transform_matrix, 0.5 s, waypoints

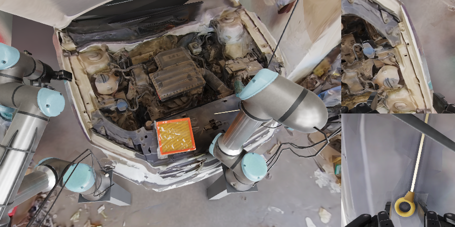R 412 -546 24, 19 4 -98, 93 31 20, 46. L 380 456 416, 48 2 -88, -4 100 0, 87. Camera -192 -3 1046, 51 -3 -86, -6 -100 0
right matrix: -0.313 0.930 0.194 0.412 0.949 0.312 0.036 -0.546 -0.027 0.196 -0.980 0.024; gripper: 0.046
left matrix: -0.879 -0.041 0.475 0.380 -0.035 0.999 0.022 0.456 -0.476 0.003 -0.880 0.416; gripper: 0.087

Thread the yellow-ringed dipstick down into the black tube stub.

right matrix: -0.249 0.949 0.194 0.397 0.968 0.249 0.025 -0.543 -0.025 0.194 -0.981 0.024; gripper: 0.047
left matrix: -0.879 -0.041 0.475 0.380 -0.035 0.999 0.022 0.456 -0.476 0.003 -0.880 0.417
